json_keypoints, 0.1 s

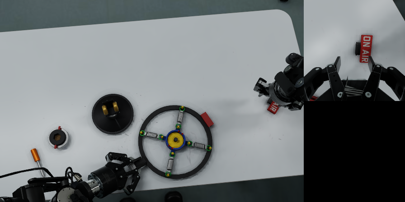R 413 -390 49, 12 -8 -99, -63 -78 -2, 64. L 271 38 21, 34 -75 -57, 91 41 0, 21. Camera 159 14 1044, 28 -4 -96, -13 -99 0
{"right": {"points": [398.3, -381.1, 167.8, 439.1, -357.8, 49.7, 386.7, -423.0, 48.4]}, "left": {"points": [231.0, 127.2, 89.5, 290.0, 46.1, 20.6, 252.9, 29.3, 20.6]}}

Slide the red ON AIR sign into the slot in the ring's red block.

{"right": {"points": [398.5, -391.4, 164.0, 440.0, -369.3, 45.7, 386.0, -434.5, 44.9]}, "left": {"points": [231.0, 127.3, 89.4, 280.6, 41.9, 20.5, 262.3, 33.6, 20.5]}}
